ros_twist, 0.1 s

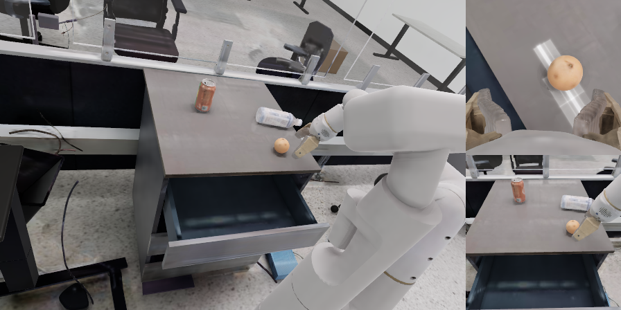R 480 -157 80, 24 36 -90, 85 -52 2, 114. Camera -208 510 700, 65 -41 -64, -29 -91 29

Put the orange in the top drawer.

twist: {linear: {x: 0.030, y: -0.005, z: 0.001}, angular: {x: 0.07, y: -0.01, z: -0.02}}
gripper: {position: 0.114}
